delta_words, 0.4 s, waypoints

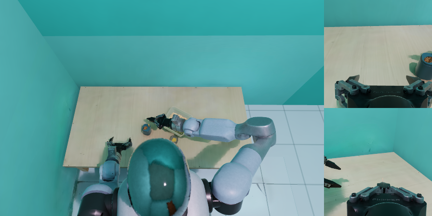R -107 1162 520, -85 39 35, 37 -4 93, 1. L -272 1240 430, 2 60 80, 100 2 -4, 104. Camera 1335, -2 89 45, 100 2 0

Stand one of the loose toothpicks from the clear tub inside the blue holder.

R left 34 down 22 near 13 tipaway 2 cw 6 tipleft 11 close 1
